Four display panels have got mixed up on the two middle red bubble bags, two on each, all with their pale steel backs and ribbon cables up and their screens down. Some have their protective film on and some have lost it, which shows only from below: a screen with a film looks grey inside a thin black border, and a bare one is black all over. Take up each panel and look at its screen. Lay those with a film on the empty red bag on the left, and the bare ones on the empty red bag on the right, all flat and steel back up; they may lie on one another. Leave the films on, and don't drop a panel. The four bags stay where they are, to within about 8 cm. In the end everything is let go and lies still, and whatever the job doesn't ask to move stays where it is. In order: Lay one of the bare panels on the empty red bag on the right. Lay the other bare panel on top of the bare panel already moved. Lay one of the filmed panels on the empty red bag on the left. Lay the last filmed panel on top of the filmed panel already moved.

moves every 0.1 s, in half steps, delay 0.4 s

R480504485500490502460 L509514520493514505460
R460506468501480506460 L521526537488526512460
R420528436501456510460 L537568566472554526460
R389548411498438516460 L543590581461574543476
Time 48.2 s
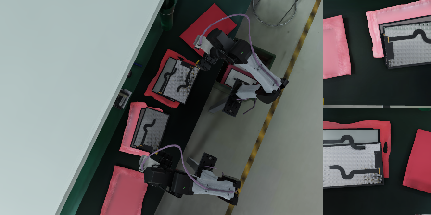C584 R546797340458588523542496591094 L489795220457588520543501590095

R369562396495426521460 L536612584454588556486
R360564395494422527473 L518616583450590564500
R353568396492418529490 L500618581448590569500
R353574396490416529500 L492618584447590571500
R356576394486414530500 L487612577450584570500
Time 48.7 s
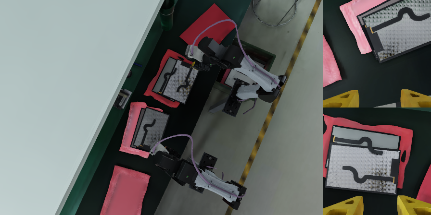C584 R535803330452587513522498598019 L501812231461590520569515571034

R360578391482412530500 L484604572452580570500
R367582388480410527500 L475572561465562560500
R371584386478408527500 L471540548477544549500
R375580387474408527500 L468514540495524536500
R378574390472408526500 L473514531504512527500
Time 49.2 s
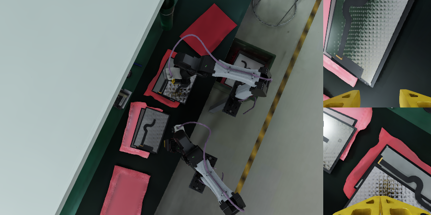C584 R510822310446582480473505596000 L514848243449584517586552502033

R396578394471410522500 L483526520506504517500
R418584399470412514500 L488532514506502513500
R457570417473428504500 L490524515506500511500
R489550436476444499500 L490516517509500509500
R522518457481466493500 L490510517509500509500
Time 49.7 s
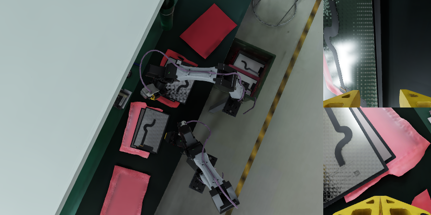C584 R485845292461573444428513568000 L513862247438576519571564472033

R529492470483480493500 L492510513509498509500
R532486476485488492500 L493514509507498507500
R523486479487492492500 L495514507505498507500
R517488482489494494500 L497514504
R515488482489494494500 L503516496
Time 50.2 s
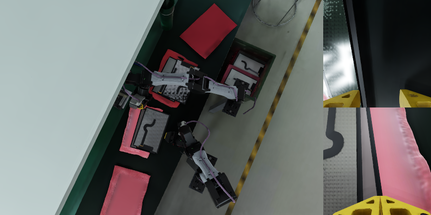C584 R473860282479566428408512537000 L512870247437575519570566472033

R512492486491496495500 L507516493
R510498487493498495500 L507516491
R507506491497498495500 L509516491497500495500
R505508497 L510516489497500495500
R502510500 L510516489495502495500
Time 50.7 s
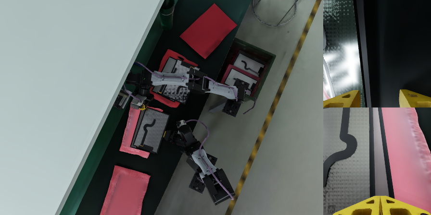C584 R475858281483563425407514533000 L510870250433571522567570475032

R500508502 L510516489495502495500
R497502504 L510516489495500495500
R497498504 L510516489495500495500
R497496504 L510516489495500493500
R497496504 L510516489495500493500
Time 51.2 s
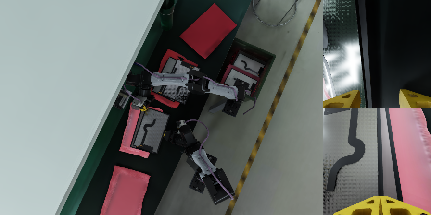C584 R477858279485562423407517531000 L510870250432570522566571476032

R497496504 L510516489495500493500
R497496504 L508516489495500493500
R498496502 L508514489495500493500
R498496502 L508514489495500493500
R498498502 L510516489495500493500
R498498502 L510516489495502493500
L510516489495500493500
L510516489495500493500
L510514489495500493500
L508516489495500493500
L508516489495500493500
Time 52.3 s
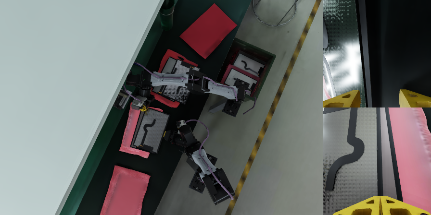C584 R476858279485562423407517531000 L510870250432570522566572476032

R502510498502500498500 L510498489495500493500
R503520494505500497500 L510482489495502493500
R503520492 L510482489495500493500
R506530489505498495500 L505476495
R506534485505498495500 L497468506
R508536485505498495500 L494464511
R508540487505498493500 L488466516508498503500
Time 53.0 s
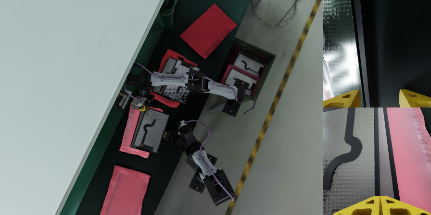C584 R476859280484562423406516532000 L511870248434572521567570474032

R508536489505498493500 L483470520508498503500
R505534491505498495500 L481474521508498503500
R505534491503500494500 L481474521510498503500
R507538491503500492500 L479478521508496503500
R510540489503500490500 L477478521507496505500
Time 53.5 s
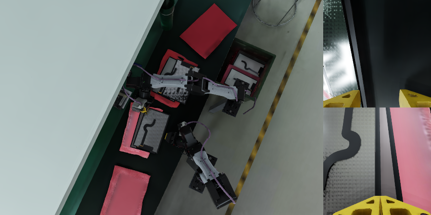C584 R476862278486565425406514531000 L513869246436574518569567471032

R508536489503500490500 L477476523507498505500
R508534489501500490500 L479474521509498505500
R509532491499500490500 L479470521511498506500
R509532493499500490500 L480472523511498506500
R509532495499500490500 L482472524511498506500
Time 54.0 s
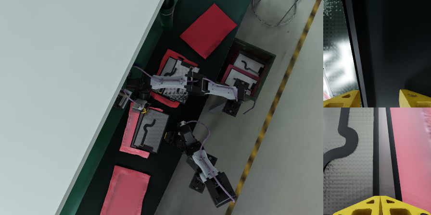C584 R476864277486567427406513530000 L512869247436575517570566471032

R509532495499500490500 L482472524511498506500
R509532495499500490500 L485474520509500505500
R509526495499500492500 L490484513507500505500
R505514497 L495492505
R505508497 L498494502
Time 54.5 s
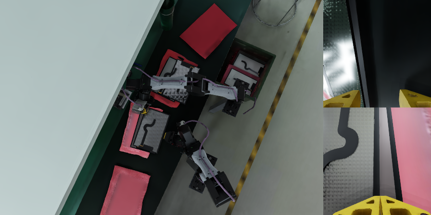C584 R476865277486567427405513530000 L511869247436575518570566472032

R505508497
R505508497
R504508499
R504508499
R504506499 L502504498
